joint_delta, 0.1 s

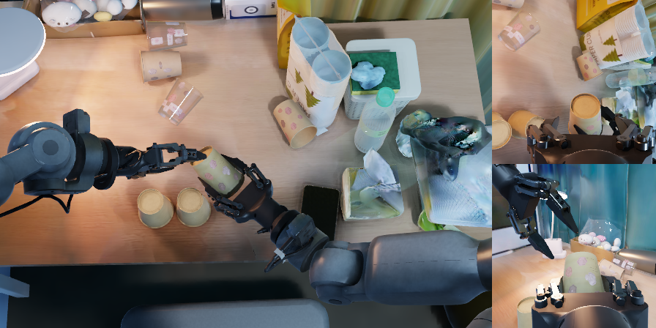R joints 12 40 -102 112 61 30 32, 463 -6 188, 68 68 -26, 71 -71 0, 61. L joints -33 -38 87 -102 -151 27 -15, 464 39 234, 19 -67 -71, -2 -73 68, 87. Camera 111 -51 1336, 30 -1 -95, -4 -100 0

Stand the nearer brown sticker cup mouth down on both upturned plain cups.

R500500500500500500500493 L514481500514505488507488
